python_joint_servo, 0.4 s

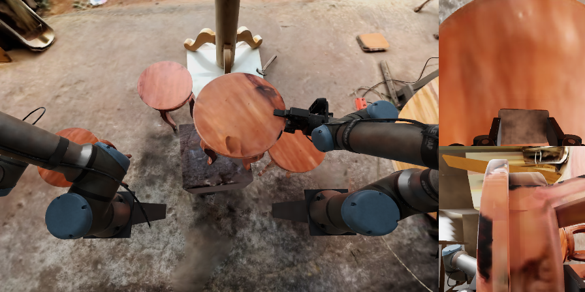R joints -69 -96 -147 -117 213 -90, 315 -182 782, 23 97 -2, -1 -2 -100, 74. L joints -21 -126 -134 -11 90 -65, 270 740 500, -2 1 -100, 72 69 -1, 48. Camera 16 6 1428, 29 -1 -96, -1 -100 0
right.servo_j([-1.205, -1.683, -2.560, -2.049, 3.717, -1.576])
right.gripper.move(0.074)
left.servo_j([-0.361, -2.204, -2.335, -0.197, 1.577, -1.130])
left.gripper.move(0.048)

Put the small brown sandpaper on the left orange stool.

right.gripper.move(0.034)
left.servo_j([-0.362, -2.265, -2.327, -0.147, 1.578, -1.130])
left.gripper.move(0.033)
